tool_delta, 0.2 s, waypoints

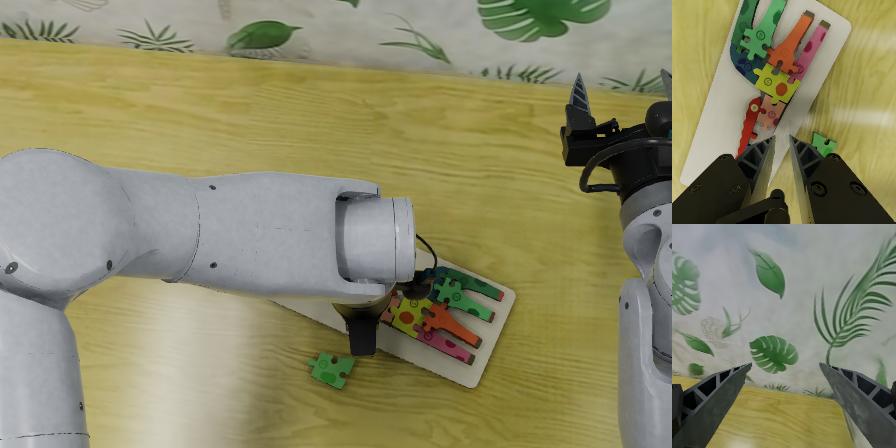R 276 781 427, -3 29 96, 100 -3 3, 78. L 23 1039 264, 2 100 0, 3 0 -100, 16. Camera 1084, 0 94 34, 100 0 0

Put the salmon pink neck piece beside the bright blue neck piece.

L505483504501498535499
